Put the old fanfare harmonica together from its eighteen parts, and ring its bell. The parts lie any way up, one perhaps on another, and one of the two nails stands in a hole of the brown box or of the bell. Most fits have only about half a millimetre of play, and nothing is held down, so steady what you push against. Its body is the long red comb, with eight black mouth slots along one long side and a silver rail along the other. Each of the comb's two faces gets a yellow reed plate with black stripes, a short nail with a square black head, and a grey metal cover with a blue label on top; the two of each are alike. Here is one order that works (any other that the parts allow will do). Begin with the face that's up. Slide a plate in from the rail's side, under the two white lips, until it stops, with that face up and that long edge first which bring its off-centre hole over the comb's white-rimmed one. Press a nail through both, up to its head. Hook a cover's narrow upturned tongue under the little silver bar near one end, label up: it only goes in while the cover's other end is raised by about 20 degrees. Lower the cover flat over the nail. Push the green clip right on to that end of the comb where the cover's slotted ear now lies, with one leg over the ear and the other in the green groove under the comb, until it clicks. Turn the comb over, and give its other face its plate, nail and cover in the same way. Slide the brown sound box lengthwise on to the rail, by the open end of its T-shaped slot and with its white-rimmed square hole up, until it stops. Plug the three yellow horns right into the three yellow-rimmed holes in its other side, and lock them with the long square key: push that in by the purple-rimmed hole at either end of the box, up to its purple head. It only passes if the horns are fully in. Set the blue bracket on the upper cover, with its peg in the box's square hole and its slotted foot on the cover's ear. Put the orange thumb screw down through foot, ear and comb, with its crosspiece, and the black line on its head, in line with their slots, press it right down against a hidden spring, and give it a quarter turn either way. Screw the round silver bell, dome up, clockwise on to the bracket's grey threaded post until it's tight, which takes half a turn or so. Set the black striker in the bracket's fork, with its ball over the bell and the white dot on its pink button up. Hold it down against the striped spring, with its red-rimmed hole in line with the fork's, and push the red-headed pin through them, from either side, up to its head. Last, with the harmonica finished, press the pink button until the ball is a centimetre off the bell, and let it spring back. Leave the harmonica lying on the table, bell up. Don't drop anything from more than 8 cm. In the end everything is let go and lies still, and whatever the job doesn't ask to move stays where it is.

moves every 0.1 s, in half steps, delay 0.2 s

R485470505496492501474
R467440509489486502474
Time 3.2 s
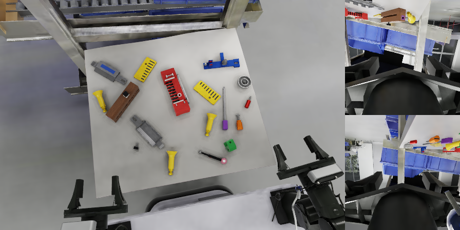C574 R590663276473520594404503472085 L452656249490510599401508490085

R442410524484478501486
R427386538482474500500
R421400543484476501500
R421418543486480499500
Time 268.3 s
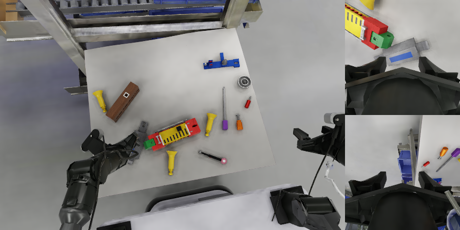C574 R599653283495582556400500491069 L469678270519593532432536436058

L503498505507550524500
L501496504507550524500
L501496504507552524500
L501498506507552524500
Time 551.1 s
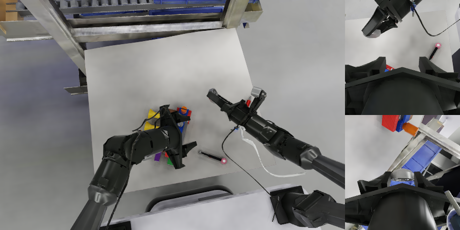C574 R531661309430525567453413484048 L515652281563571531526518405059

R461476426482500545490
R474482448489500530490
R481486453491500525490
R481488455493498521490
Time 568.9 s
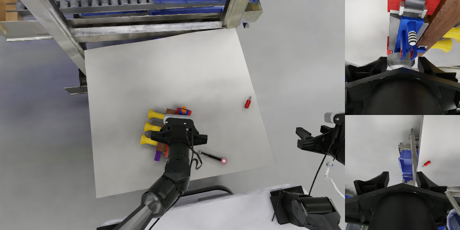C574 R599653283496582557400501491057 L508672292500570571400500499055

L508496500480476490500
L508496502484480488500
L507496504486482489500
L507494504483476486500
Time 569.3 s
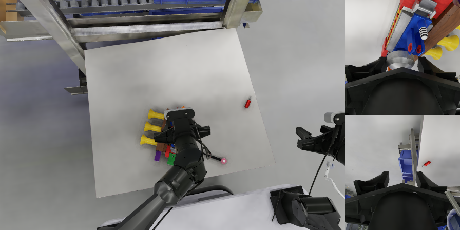C574 R599653283496582557400501491057 L507672292488579561402500481055

L507494506477468483500
L507494506479468481500
L507494506483474482500
L507494506487478483500
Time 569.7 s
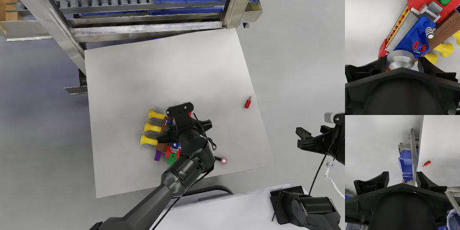C574 R599653283496582557400501491057 L507672292481586548406499465055

L507494506489480483500
L511498504493488486500
L514502503494498489500
L516504503496502489500
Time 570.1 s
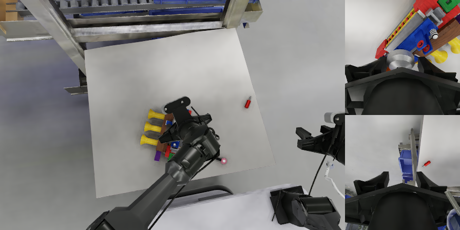C574 R599653283496582557400501491057 L507672291479590539411499455055

L513500507498502489500
L512494509502502490500
L512492509502500490500
L512490509504500489500
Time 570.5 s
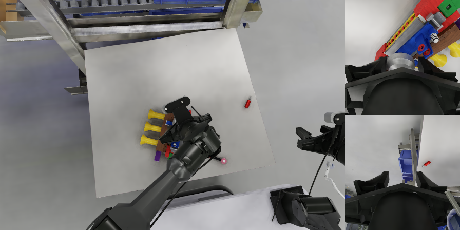C574 R599653283496582557400501491057 L507674291479591537411497455055

L512490509504500489500
L510490508504502491500
L509490508504502493500
L509490506504502493500
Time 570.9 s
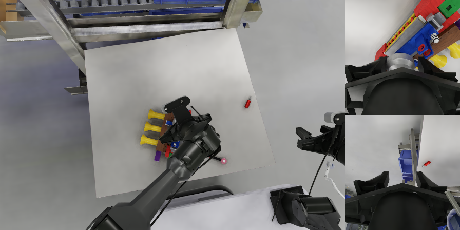C574 R599653283496582557400501491057 L508674291480591536411498454055

L507492504503502495500
L505494503
hold
hold
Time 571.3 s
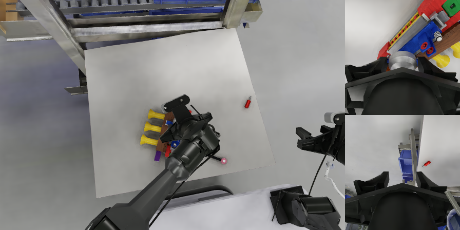C574 R599653283496582557400501491057 L508673291483591537411502455055

hold
L503502497502502502460
L508504493503504503460
L505504495502502502460
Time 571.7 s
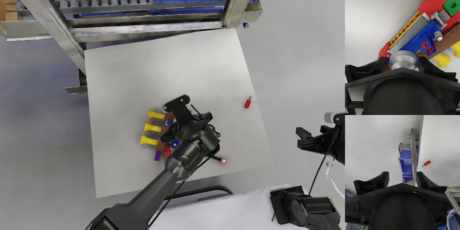C574 R599653283496582557400501491057 L509673292483591537411502455048

L503506497501502504460
L501512496499502504460
L501518496
L501514496501516504490
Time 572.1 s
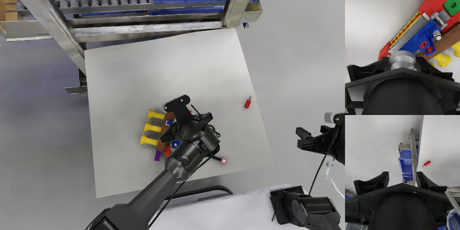C574 R599653283496582557400501491057 L509673292483591538410502456048

L501510496502532502490
L501512496500544502490
L503512497500550502490
L505514495500550502490
L505514495500548502490
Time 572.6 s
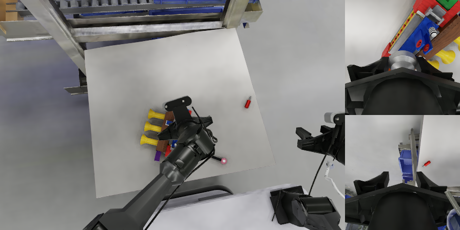C574 R599653283496582557400501491057 L509673292491590542404502474048

L505514495500548502490
L507514495500548502490
L507514495500548500490
L507514495500548500490
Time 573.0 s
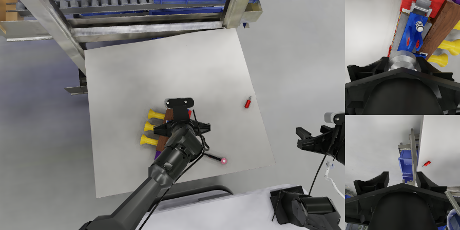C574 R599653283496582557400501491057 L509673292501590544400501500048

L507514495500548500490
L507514495498546500490
L507514495498546498490
L507514495498546498490
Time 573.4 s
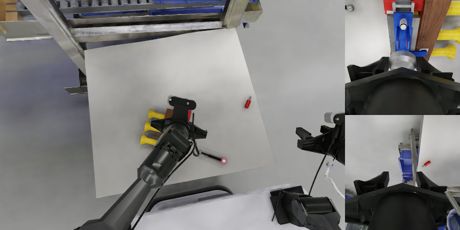C574 R599653283496582557400501491057 L509674292512590542404500527048

L509516496498546498490
L509520498497544497490
L509518498497544497490
L509518498497544497490
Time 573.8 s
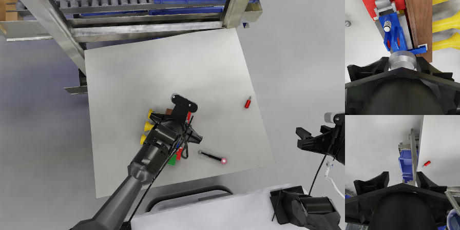C574 R599653283496582557400501491057 L509674291522590538415500552048

L509518496497544497490
L509516496495544497490
L509516496495544497490
L509516496493544494490
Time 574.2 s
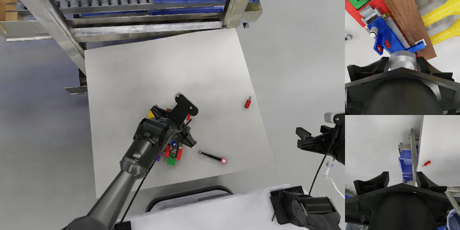C574 R599653283496582557400501491057 L509674291531590531431498573048

L507510495495544495490
L507502497495546495490
L507504497495530495490
L509504498495514495490
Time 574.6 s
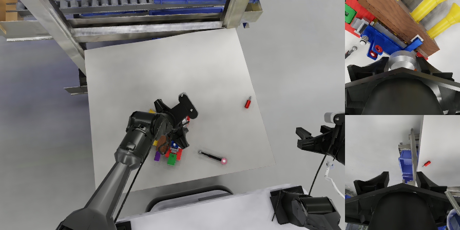C574 R599653283496582557400501491057 L509674291538590522453498588048

L509504498495502493490
L510504500493498492490
L510504500493498492490
L510504500493496492490
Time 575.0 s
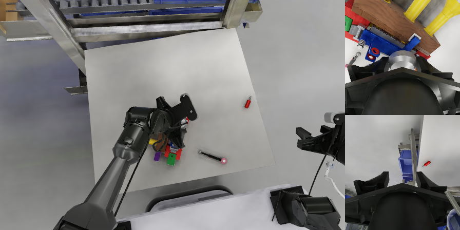C574 R599653283496582557400501491057 L508674291538590519460498592048

L508504500495496493490
L508502500497496495490
L506502499
L506502501
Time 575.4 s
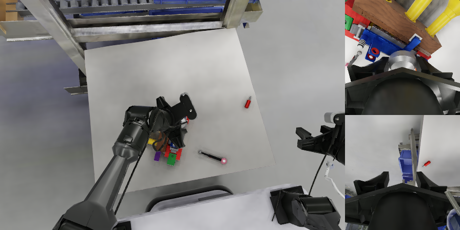C574 R599653283496582557400501491057 L509674291540590517460501591048

L504502501
L504502501
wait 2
L502498500502500500514
L500494500502500500508
L500494502502484500506
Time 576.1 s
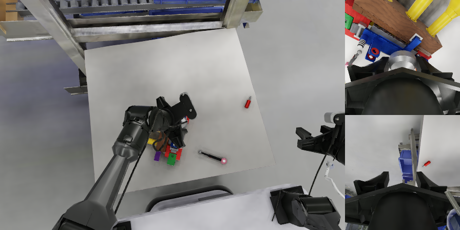C574 R599653283496582557400501491057 L509674291541590517459501591048

L498492500502470500500
L496492499502458500500
L497490497502456500500
L498490500502456500500
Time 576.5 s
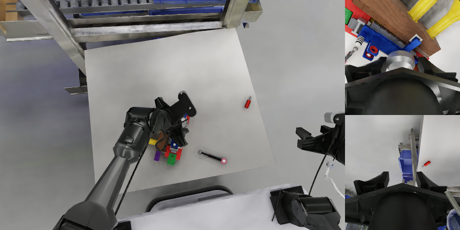C574 R599653283496582557400501491057 L509675292538590522446502584055

L498490502504456501500
L496488501504456501500
L495488503504456501500
L495486505506456501500
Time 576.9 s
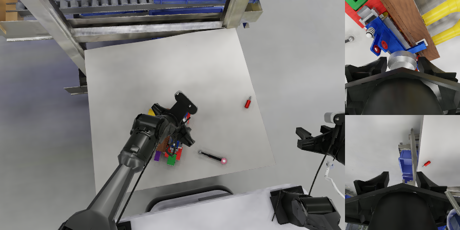C574 R599653283496582557400501491057 L509675291531590530426504567055

L495486505508456502500
L494488507505456503500
L494490509505456505500
L492488509505456505500
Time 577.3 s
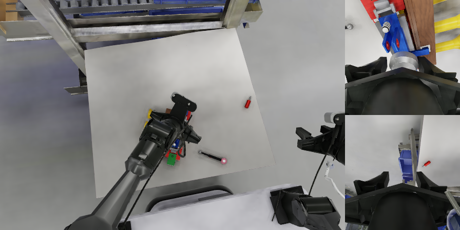C574 R599653283496582557400501491057 L509675291523591536411505545055

L490490508505456507500
L490490508505458507500
L490488508505458507500
L488488508505458507500
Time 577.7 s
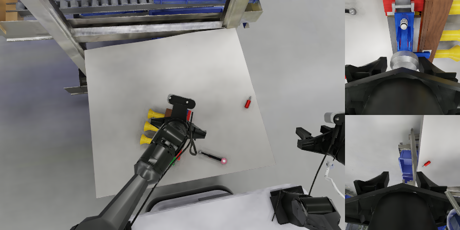C574 R599653283496582557400501491057 L509675292512591539402505519055

L488488510505456507500
L486486509506456509500
L485484511506456509500
L484482509506458509500
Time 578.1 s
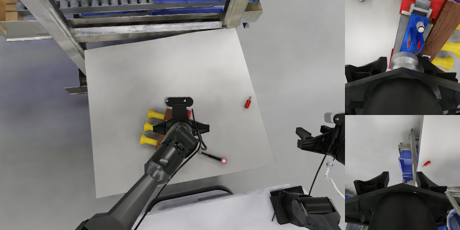C574 R599653283496582557400501491057 L509675292501592539400505492055

L484482509506458509500
L484482507506456509500
L486484507506454511500
L486484507508470512500
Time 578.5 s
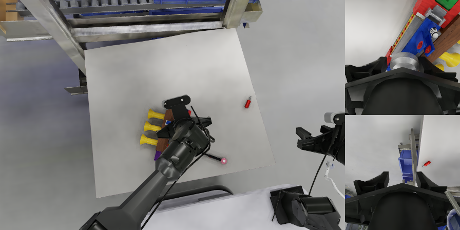C574 R599653283496582557400501491057 L509675292491593537406504466055

L486482507508486512500
L484480509510500512500
L484480509508504512500
L486480509508504512500
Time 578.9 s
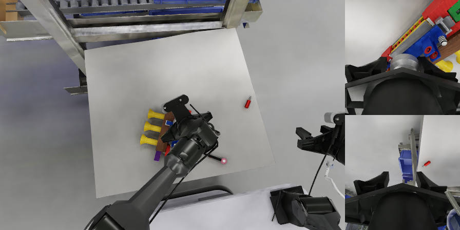C574 R599653283496582557400501491057 L510676291486593534412504453055

L486480509510504512500
L486482509508504512500
L486484509506502509500
L489488506505500505500
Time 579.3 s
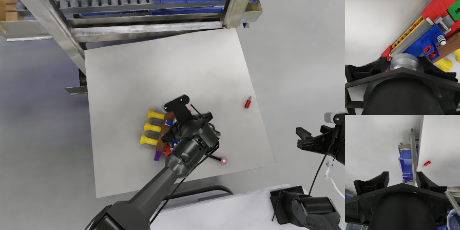C574 R599653283496582557400501491057 L509675292483592536411502454055

L493492503
L496496501
hold
hold
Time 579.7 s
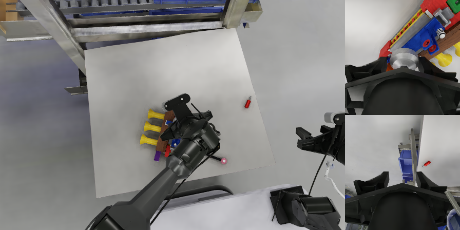C574 R599653283496582557400501491057 L508673293482591538411501455055

hold
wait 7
L498504498500502500460
L501508496500504500460
L503508497500502500460
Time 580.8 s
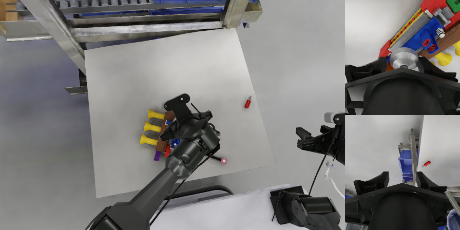C574 R599653283496582557400501491057 L508673292481591538411501455048

L505508497498502500460
L505514497498500502460
L503520497
L502516498498516500490
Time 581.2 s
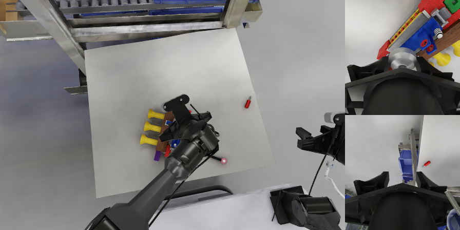C574 R599653283496582557400501491057 L508673292482590539411501455048

L502512498498532500490
L504514499498544500490
L507514497496548499490
L509514496496548499490
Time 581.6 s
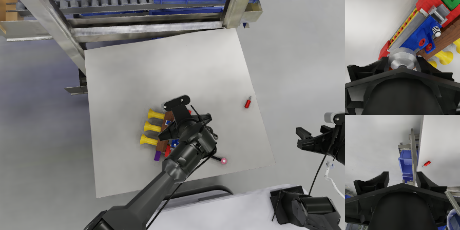C574 R599653283496582557400501491057 L508673293487590542406501467048

L509516496496548499490
L509516496498548500490
L509516496498548500490
L509514496498548498490
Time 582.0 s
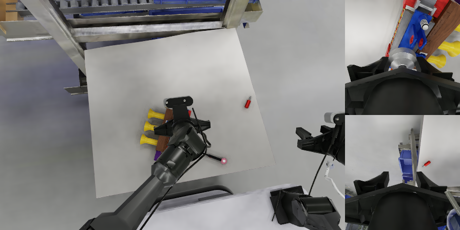C574 R599653283496582557400501491057 L508674293498590544400501494048

L509516496497548497490
L509516498497548497490
L509514498497546497490
L509514498497546497490
